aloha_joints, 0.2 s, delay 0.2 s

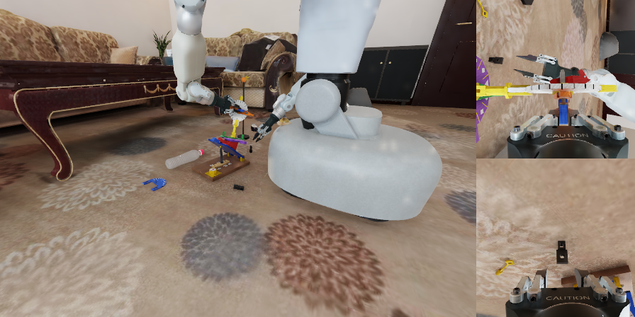R joints -48 38 -29 73 -147 -5 22, 391 -224 79, 41 57 -71, -81 59 1, 41. L joints -19 -65 104 -65 -129 42 49, 393 -42 289, -33 -86 -38, -6 -39 92, 13. Camera -126 840 474, 47 -78 -41, -86 -52 0
[-0.331, -1.131, 1.823, -1.132, -2.258, 0.725, 0.856, 0.13, -0.831, 0.661, -0.508, 1.279, -2.572, -0.080, 0.380, 0.40]

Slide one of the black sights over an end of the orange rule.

[-0.331, -1.131, 1.823, -1.132, -2.258, 0.725, 0.856, 0.00, -0.810, 0.751, -0.522, 1.172, -2.595, -0.112, 0.381, 0.41]
